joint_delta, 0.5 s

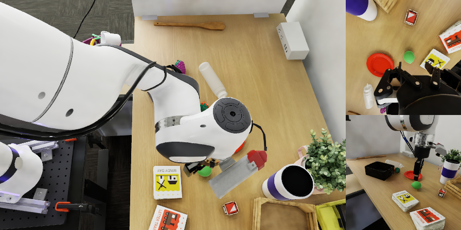R joints -11 23 7 -117 -4 140 -121, 594 -38 87, 0 0 -100, -88 -47 0, 80. Camera 474 -201 777, 5 44 -90, 100 -8 2

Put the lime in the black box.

R510545488521499525571499
